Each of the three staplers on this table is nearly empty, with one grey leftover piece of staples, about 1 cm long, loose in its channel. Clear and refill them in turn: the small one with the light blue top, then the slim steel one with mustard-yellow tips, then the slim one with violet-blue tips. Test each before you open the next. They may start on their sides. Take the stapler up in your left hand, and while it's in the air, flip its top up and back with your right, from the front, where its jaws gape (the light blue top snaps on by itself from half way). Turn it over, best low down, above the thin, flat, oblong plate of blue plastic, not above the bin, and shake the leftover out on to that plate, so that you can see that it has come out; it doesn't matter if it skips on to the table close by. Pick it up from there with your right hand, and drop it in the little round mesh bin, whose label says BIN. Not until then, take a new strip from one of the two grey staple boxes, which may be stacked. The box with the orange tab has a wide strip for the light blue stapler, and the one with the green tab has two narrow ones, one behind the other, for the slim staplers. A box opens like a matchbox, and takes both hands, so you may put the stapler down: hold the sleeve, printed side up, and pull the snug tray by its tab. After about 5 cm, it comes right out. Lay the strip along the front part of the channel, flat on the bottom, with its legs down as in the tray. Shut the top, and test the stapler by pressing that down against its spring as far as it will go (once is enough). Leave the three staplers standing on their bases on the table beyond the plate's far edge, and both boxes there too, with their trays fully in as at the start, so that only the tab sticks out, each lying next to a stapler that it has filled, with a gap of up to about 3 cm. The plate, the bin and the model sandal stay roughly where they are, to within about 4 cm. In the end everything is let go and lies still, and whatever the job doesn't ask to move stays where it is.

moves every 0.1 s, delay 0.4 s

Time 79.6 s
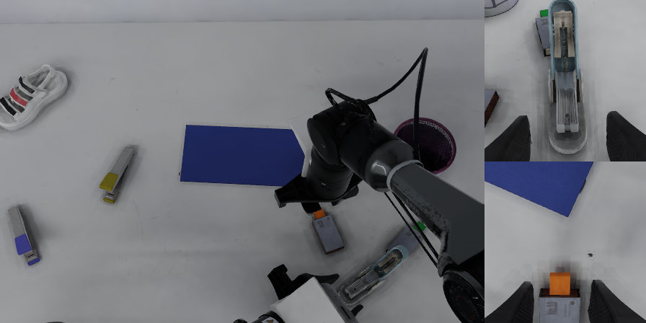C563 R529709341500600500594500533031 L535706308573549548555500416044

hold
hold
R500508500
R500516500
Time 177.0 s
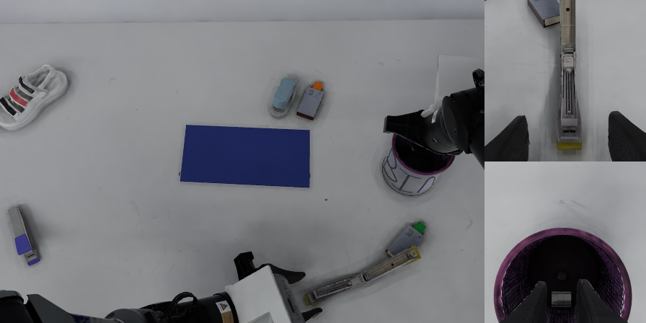C563 R566690358506593537599500484020 L524707309581549532537499407052

L535482513501490499500
L537480514501490499500
L538480514500490499500
L527484508500493499500
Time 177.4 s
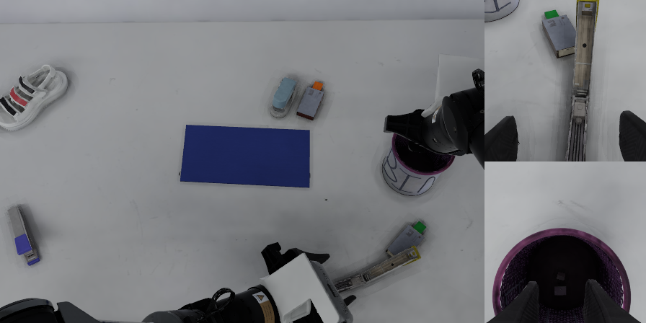C563 R566690358506593537599500483025 L534706314577550541547499412058

R499494500 L525485506500494499500
R499488499 L527485506499494500500
R499488499 L522486503500496500500
R499491499 L521488502499496500500
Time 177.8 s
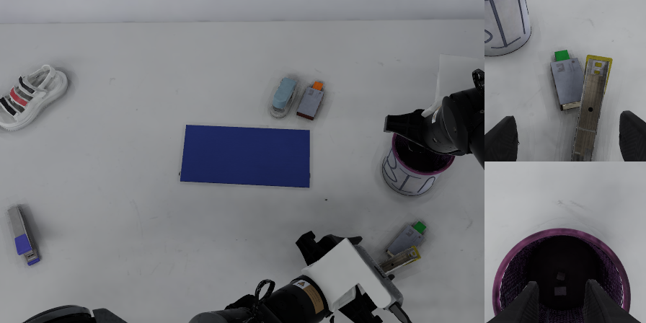C563 R566690358506593537599500483025 L546702319571549550558500418058

R499493500 L521489501498496499500
R498493500 L521489501499497499500
R498494500 L513491499499499500500
R499495500 L506493498500500500500
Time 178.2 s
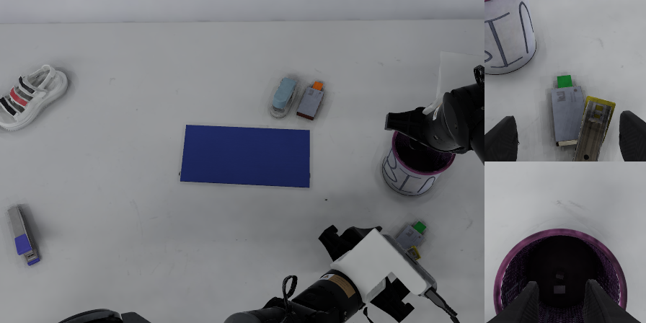C563 R566689358507593536598500482025 L553701322566550556565500424058

R499496500 L502493497
R499497500 L502492496500501499500
L502491495
L502492495500502500500
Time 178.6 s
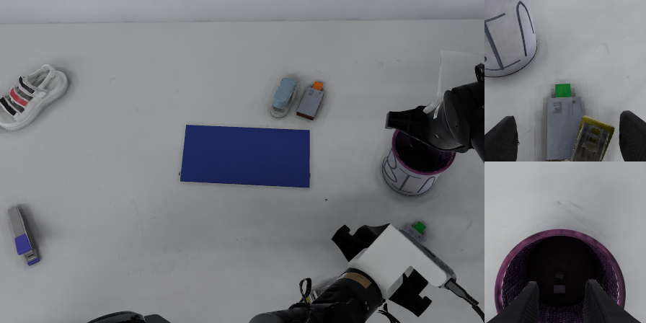C563 R566688358507593536598500482025 L556703324561553560570499429059

L502494495
L501495495500502500500
L502493494501503500500
L503491494501503499500
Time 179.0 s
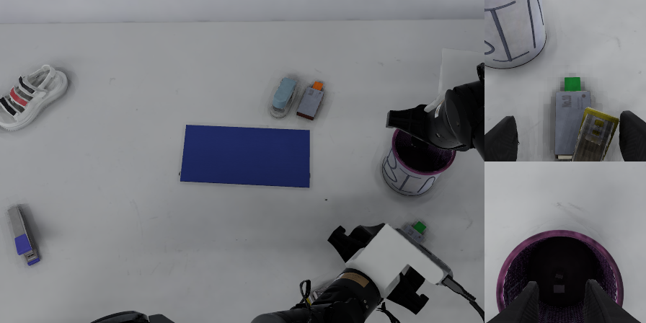C563 R566687358507593537599499483025 L555705325558553561573499431059

L504490493501504499500
L504490493501505499500
L504490492500505499500
L505489492500505499500
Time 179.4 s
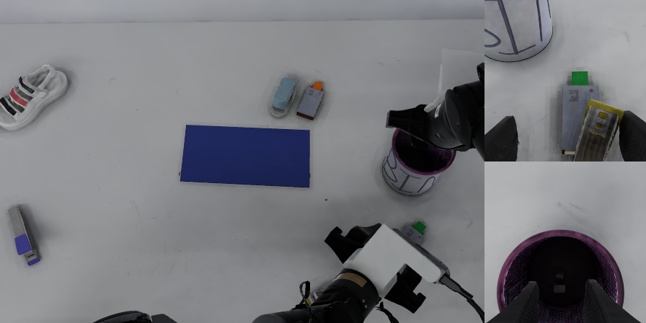C563 R566687358507593537599500483025 L554706325556554562574500433059

L505489493500504499500
L505490494501504499500
L503494496
L502497498
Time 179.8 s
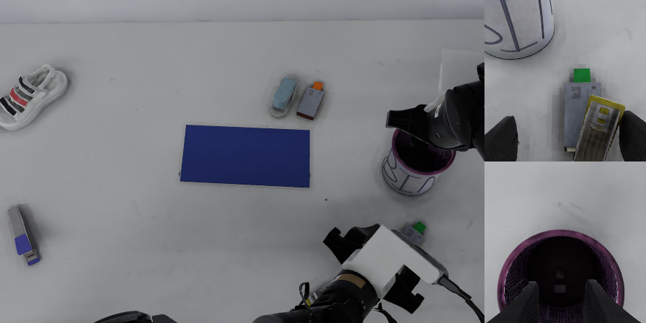C563 R566687358507593537599500483025 L554706325556554562574500433059

hold
hold
hold
hold
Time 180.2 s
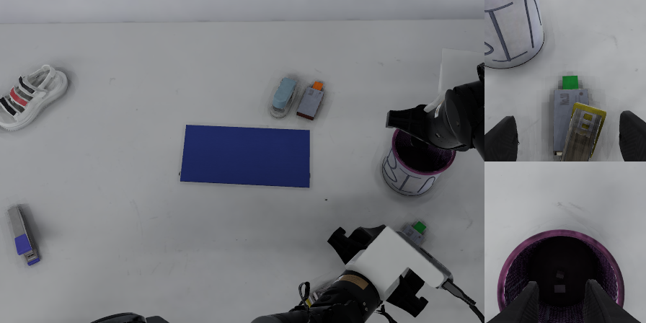C563 R566687358507593537599500483025 L555704324559553561571500430059

L503507504
L507514507
L511519510
L512522512
L511519511
L509516512
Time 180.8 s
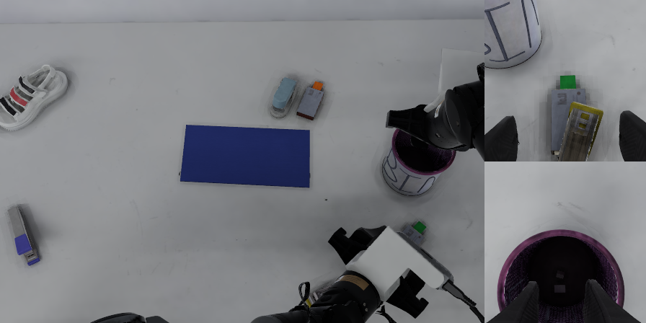C563 R566687358507593537599500483025 L556704324559553560571500430059

L506509510
L503504508
L501500507
L501498507
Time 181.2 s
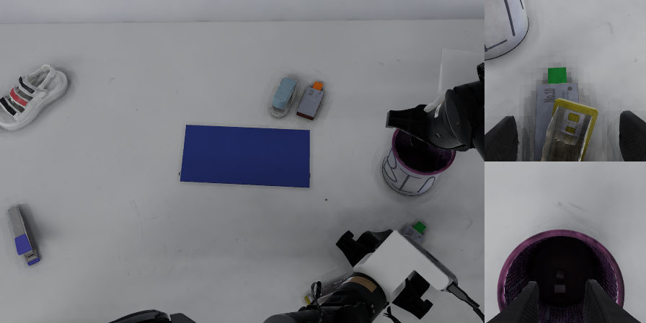C563 R566687358507593537599500483025 L559712325560554559570500429059

L501498507500499499466
L501498506500499499466
L500499505500499499479
L500500503500499500494
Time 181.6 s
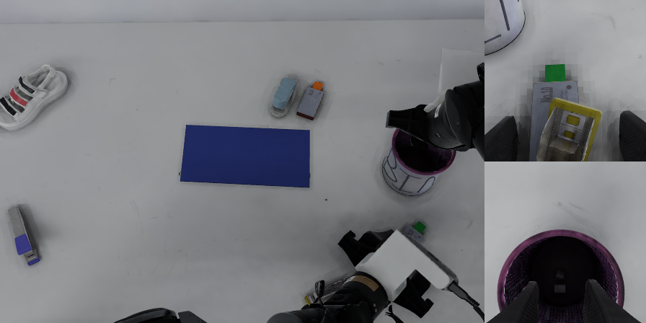C563 R566687358507593537599500483025 L560714325560554559570500429059

L500500501500499500494
L500500501500500500494
R491498493499506504507 L495490500500501500504
R482495487498512507507 L491480499
